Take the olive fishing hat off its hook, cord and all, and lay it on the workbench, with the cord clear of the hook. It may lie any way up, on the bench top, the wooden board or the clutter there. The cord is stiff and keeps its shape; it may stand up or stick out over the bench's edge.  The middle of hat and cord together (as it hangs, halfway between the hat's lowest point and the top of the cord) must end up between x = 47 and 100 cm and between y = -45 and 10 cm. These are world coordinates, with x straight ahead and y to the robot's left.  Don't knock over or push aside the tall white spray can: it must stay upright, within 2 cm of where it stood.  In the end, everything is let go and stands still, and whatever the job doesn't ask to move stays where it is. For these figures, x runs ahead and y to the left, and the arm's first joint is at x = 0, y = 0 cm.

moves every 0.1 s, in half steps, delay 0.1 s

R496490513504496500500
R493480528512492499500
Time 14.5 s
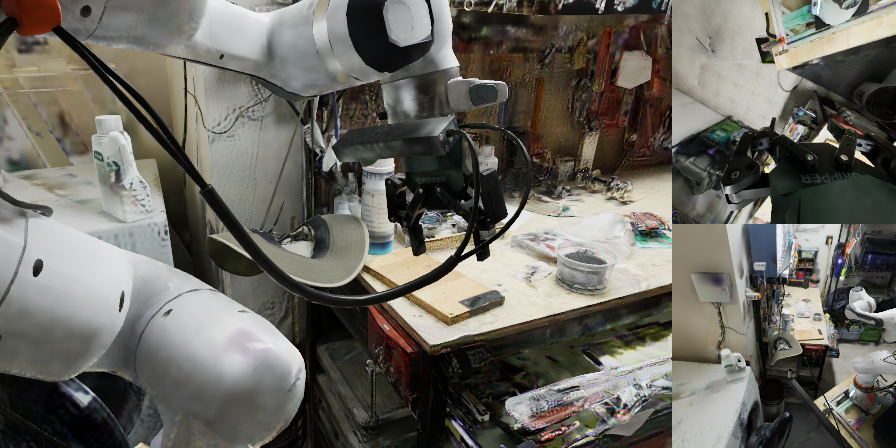C521 R534569394522597486433525569088e431503322

R485456557523482498500
R477436582535472497500
R472418598542466496500
R469410603546462498500
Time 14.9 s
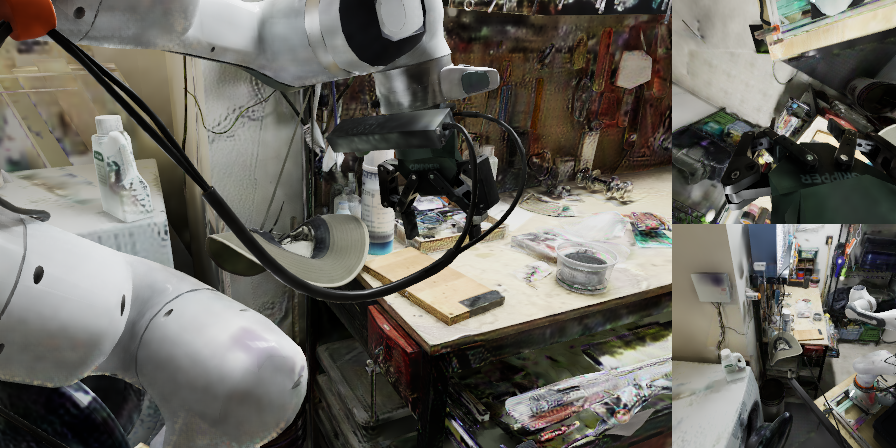C521 R532564402524597496428520567088e432505319

R467408604547460499500
R469408605547460499500
R469408605546460498500
R470410606546460498500
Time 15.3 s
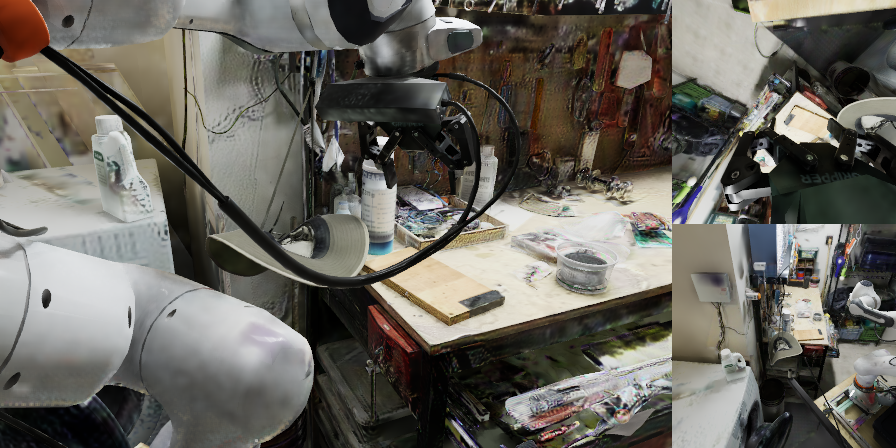C521 R527552417524594523418508556088e435508311

R470410606546460498500
R470410606546460498500
R470410606546460498500
R470408606545460495500
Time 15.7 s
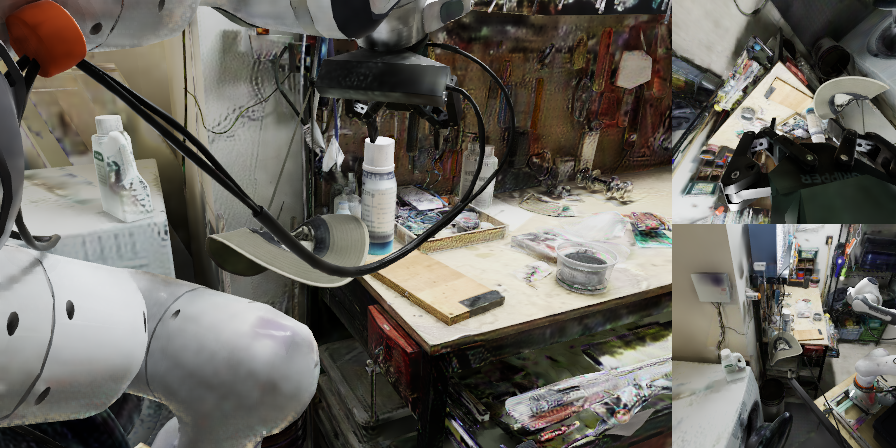C521 R523540432520586548409499541088e442510305

R470408606545460495500
R470408606545460495500
R471408608544460497500
R473410609544462497500
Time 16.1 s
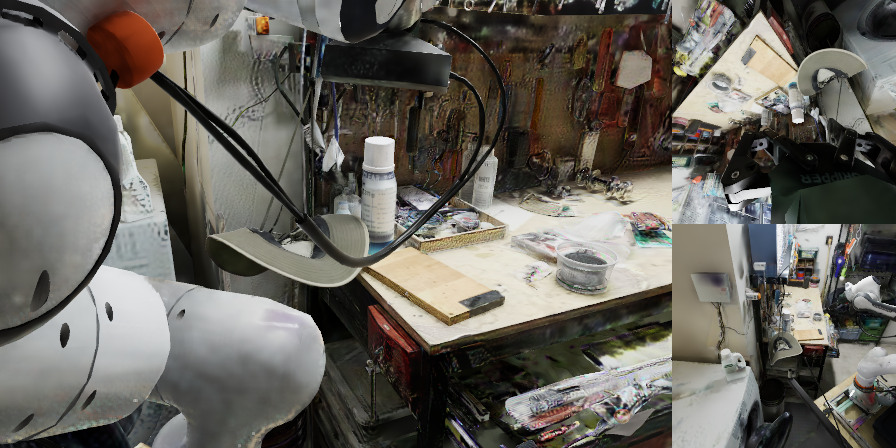C521 R518527447511572569403494522088e452510302

R477410611542462496500
R478410614543462494500
R478408614543462494500
R478408614543462494500
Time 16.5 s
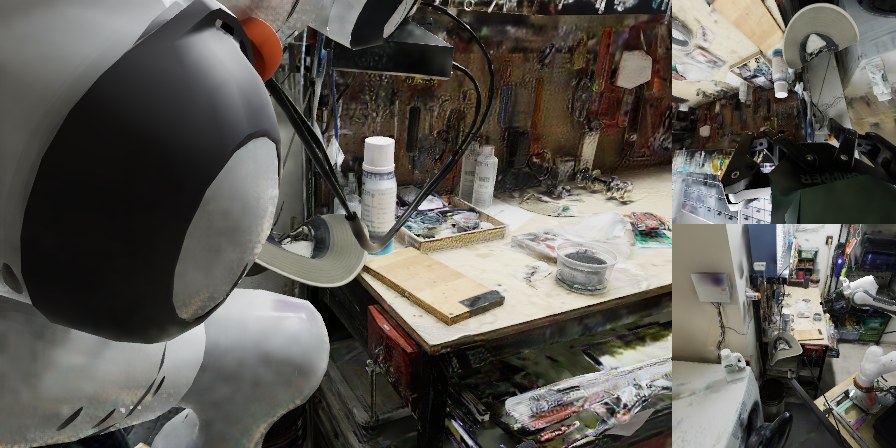C521 R513515462498554584400493503088e467508302

R478408614543462494500
R478408612543464494500
R485422595536470495500
R490436580529476494500
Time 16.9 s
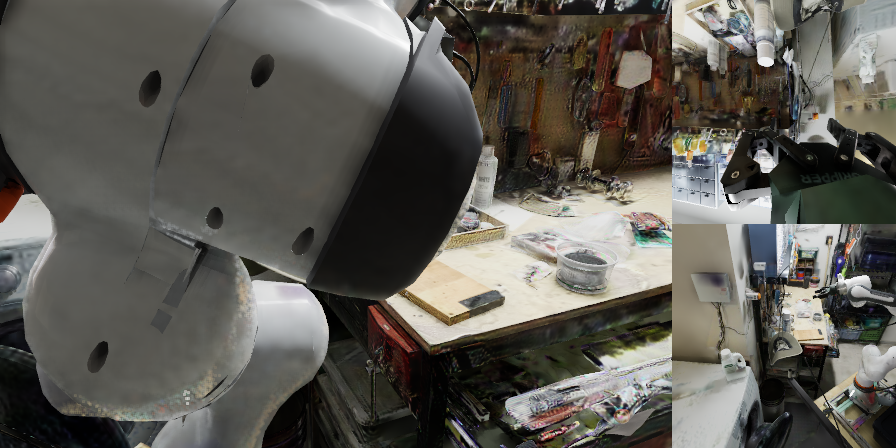C521 R508503476483535592402496483088e486508308

R499454551518486495500
R505468531512492495500
R507478517506498496500
R510484512
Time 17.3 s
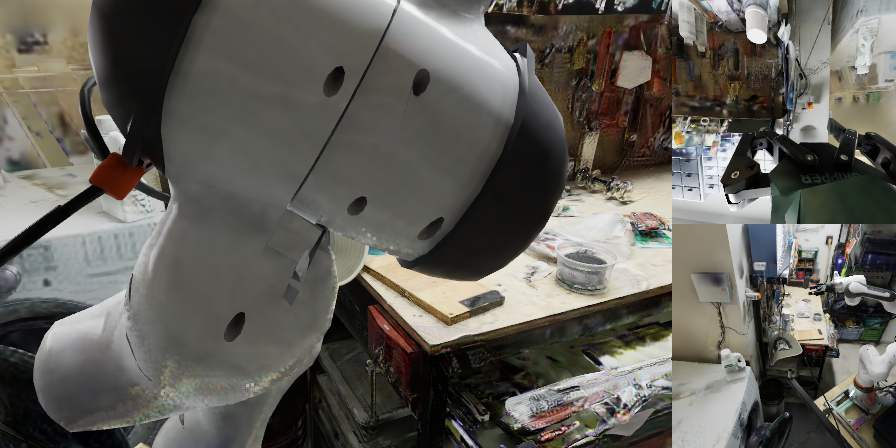C521 R506498483475527593403498475088e497508313

R508488511
R508488511
R506490510
R504494511
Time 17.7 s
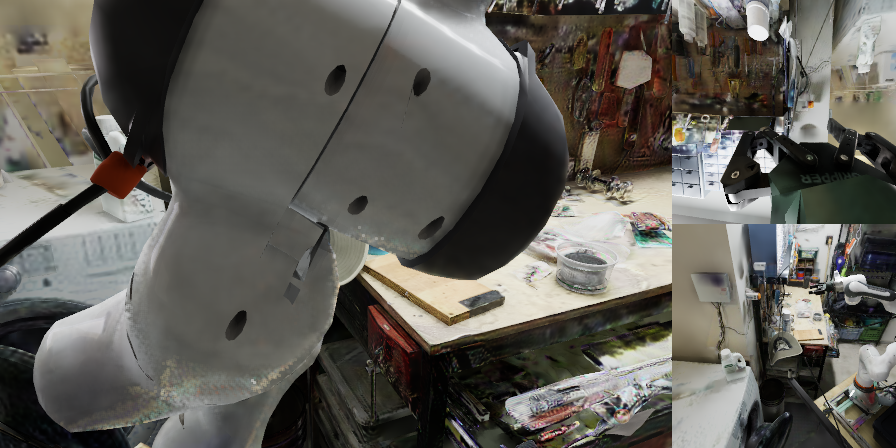C521 R507497483476526593403499475088e497508314

R503498508
R502500505
hold
hold
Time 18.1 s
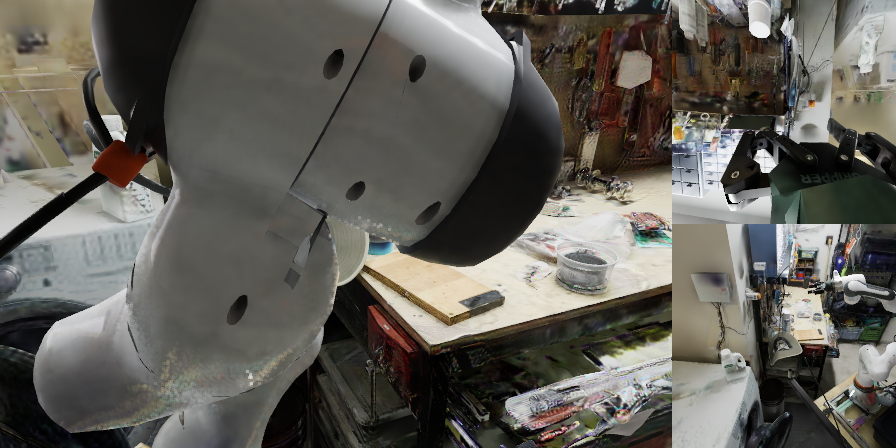C521 R507497485476526594403500475088e497507315

hold
hold
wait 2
R492510512497498501460
R483520525494496504460
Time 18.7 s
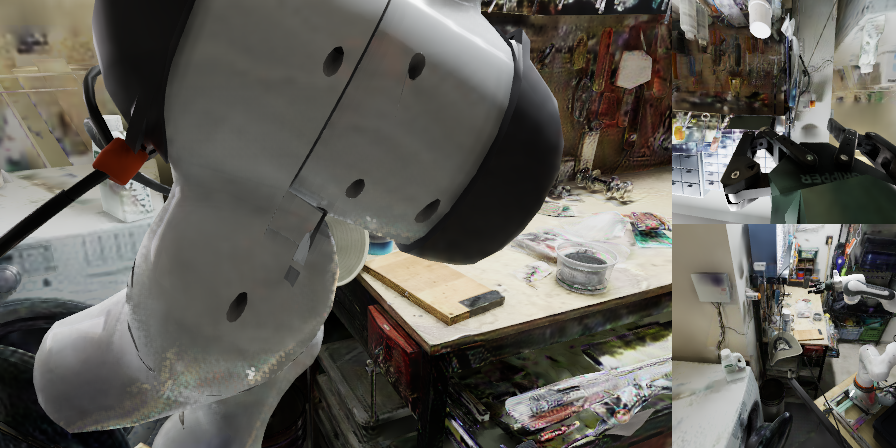C521 R507497485476526594403500475087e497507316

R474534549488494505460
R467544568484492505462
R470542570484494505472
R469544576481494506483
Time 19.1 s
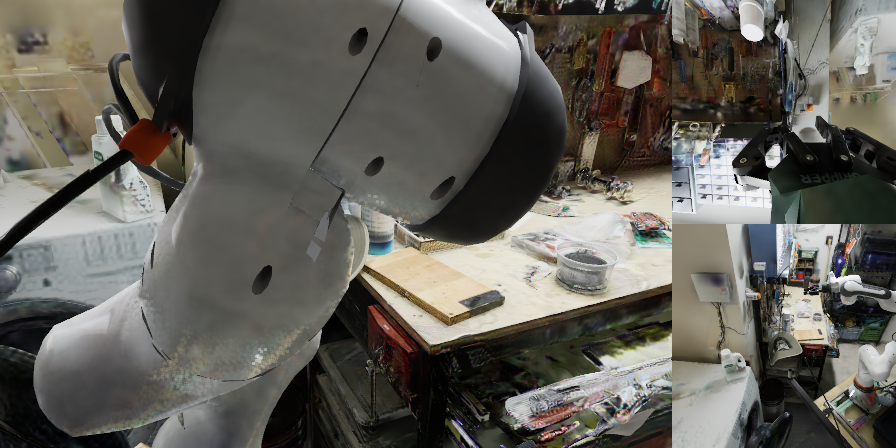C521 R503501490472529592404496472049e499505320

R468546578480494508493
R473542569481494506500
R472544571480494508500
R469544572479494507500
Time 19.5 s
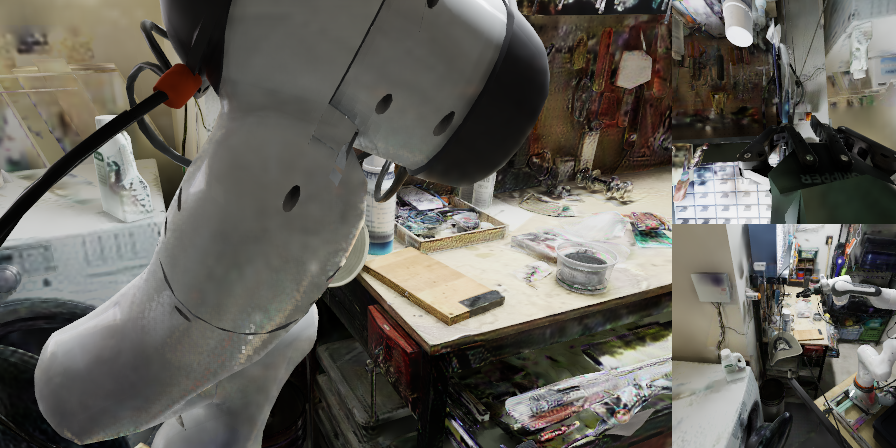C521 R498508501468534588405492469036e500501331

R472540566480494508500
R472540571480496508500
R473540569483496507500
R476536562484496505500
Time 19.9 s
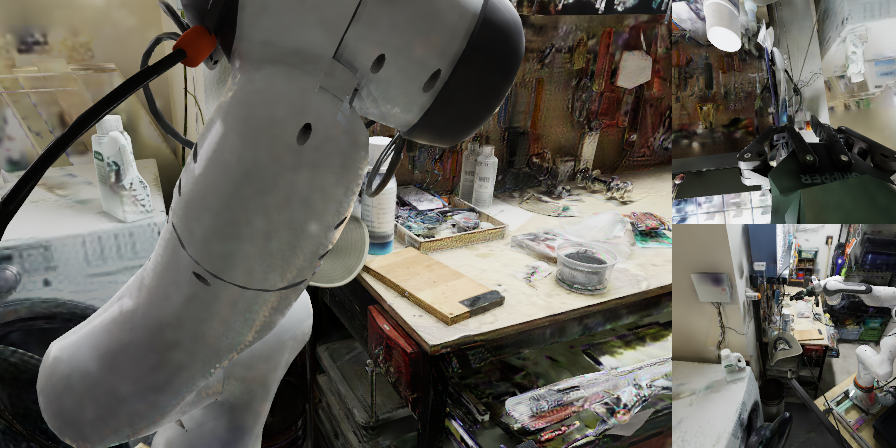C521 R493514510464539585407487467036e500498341

R480532555487498505500
R484524546492500503500
R489520537495500502500
R491518531
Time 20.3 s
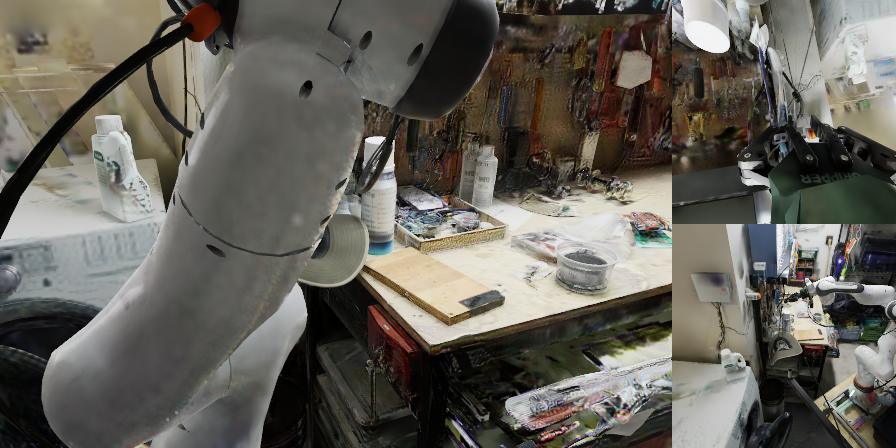C521 R489518518462542582407483466036e498496350

R497514525
R502510519
R503510517
R501510516
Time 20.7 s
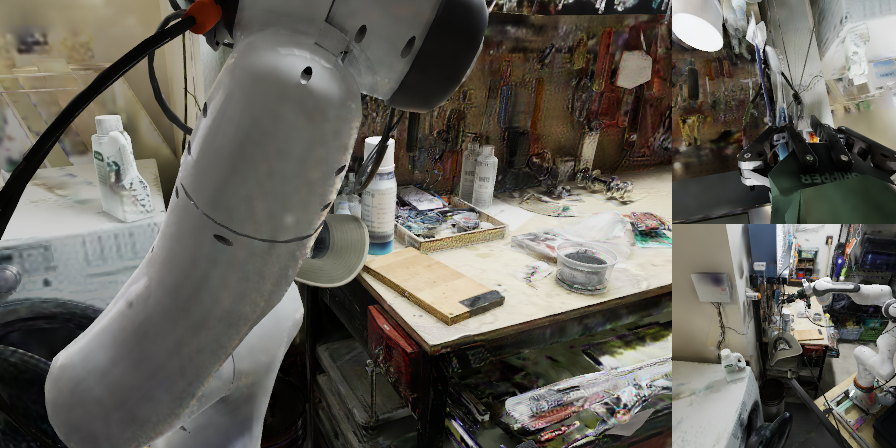C521 R488520522462543582408483466036e498496354

R500512518
R499514520
R501512516
R504510511
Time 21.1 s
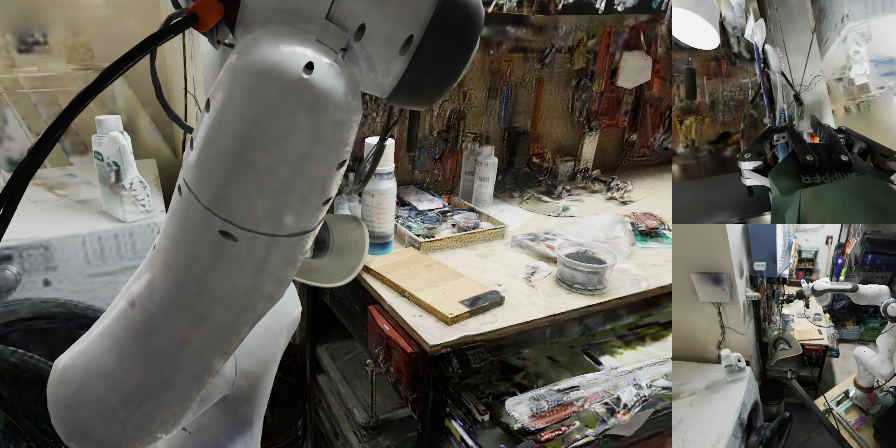C521 R487521524461543582408483465036e497495356

R505506507
R507504504
R507504504
R505506503
R505506503
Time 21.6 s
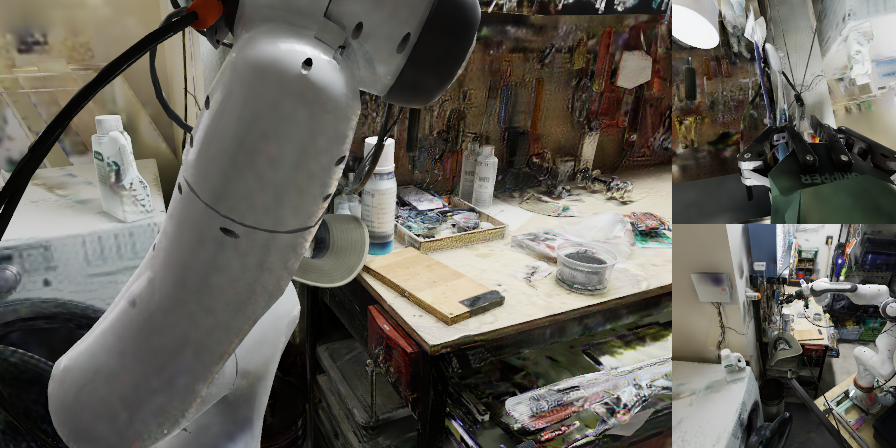C521 R487521525462543582408483466036e497495357

R502504501
hold
hold
hold
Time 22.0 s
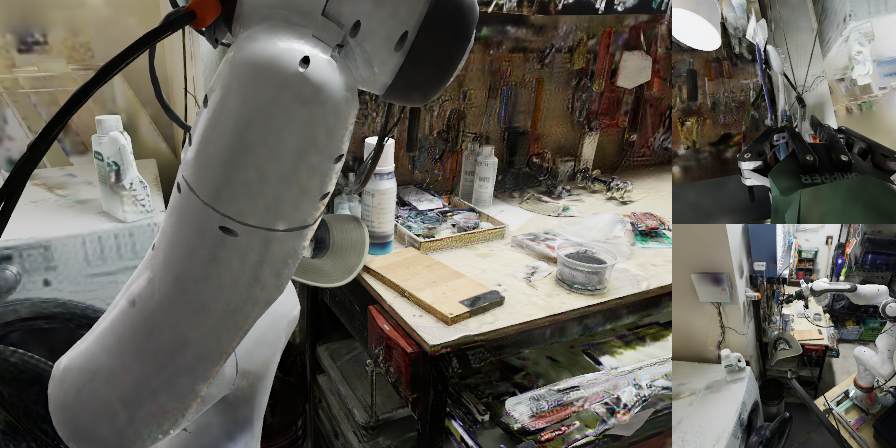C521 R487522525462543582407483466036e497495357

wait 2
R500500500499500502463
R500500500499500502463
R500500500497500501466
R500500500497500501476
